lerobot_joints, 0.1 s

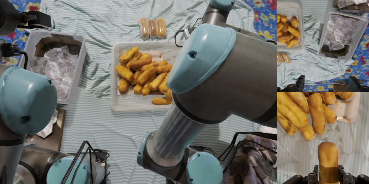R joints 65 -73 115 -131 -90 56, 520 -288 110, -1 2 -100, 98 18 -1, 40. L joints 73 -127 112 -104 -81 -16, 373 273 490, 50 2 -86, -3 100 0, 88. Camera 35 12 908, 34 -3 -94, -3 -100 2
{"right_j1.pos": 65.4, "right_j2.pos": -73.3, "right_j3.pos": 114.9, "right_j4.pos": -130.5, "right_j5.pos": -89.7, "right_j6.pos": 55.7, "right_grip.pos": 46, "left_j1.pos": 73.1, "left_j2.pos": -126.8, "left_j3.pos": 112.0, "left_j4.pos": -104.1, "left_j5.pos": -81.0, "left_j6.pos": -15.9, "left_grip.pos": 100}

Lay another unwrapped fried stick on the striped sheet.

{"right_j1.pos": 52.4, "right_j2.pos": -76.4, "right_j3.pos": 120.6, "right_j4.pos": -133.7, "right_j5.pos": -89.9, "right_j6.pos": 54.1, "right_grip.pos": 45, "left_j1.pos": 73.1, "left_j2.pos": -126.8, "left_j3.pos": 112.0, "left_j4.pos": -104.1, "left_j5.pos": -81.0, "left_j6.pos": -15.9, "left_grip.pos": 100}
